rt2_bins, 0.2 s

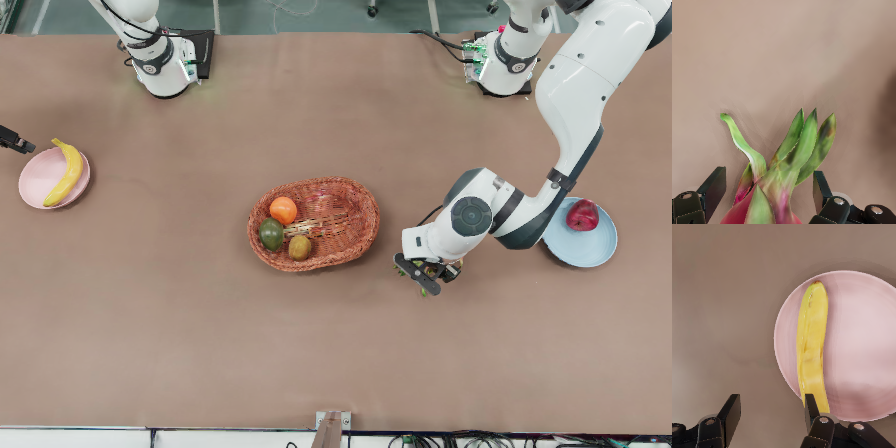R 333 -791 154, 9 56 -82, -25 -78 -57, 54. L 615 231 64, -2 -4 -100, -65 -76 4, 70. Camera 868 28 1050, -34 -2 -94, -1 100 -2

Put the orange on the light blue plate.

0 128 128 128 128 128 128 95 117 103 157 127 127 148 0
